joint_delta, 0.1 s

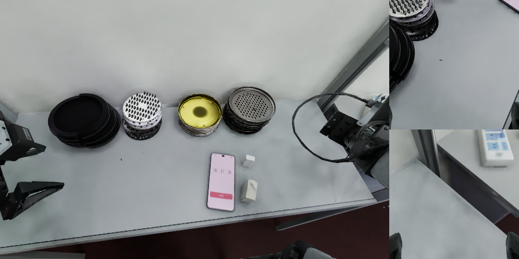R joints -38 77 40 -1 5 4, 291 -478 134, 56 -56 -61, -70 -71 0, 90. L joints 34 77 63 -77 45 91, 239 246 186, 38 -60 -71, -84 -54 1, 98. Camera 59 1 561, 53 -12 -84, -12 -99 6

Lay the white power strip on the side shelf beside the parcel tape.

R501490502500501500501
